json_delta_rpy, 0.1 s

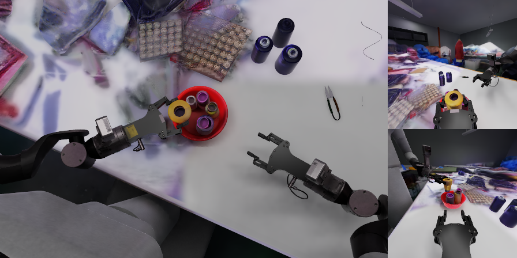R 324 -230 104, 18 97 -16, 98 -17 5, 47. L 324 -13 139, 72 -69 -9, -69 -72 0, 57. Camera 215 -142 856, 12 11 -99, 37 -93 -5

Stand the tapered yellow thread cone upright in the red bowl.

{"left": {"position": {"x": 0.1, "y": -0.4, "z": -0.6}, "grip": 0.56}}
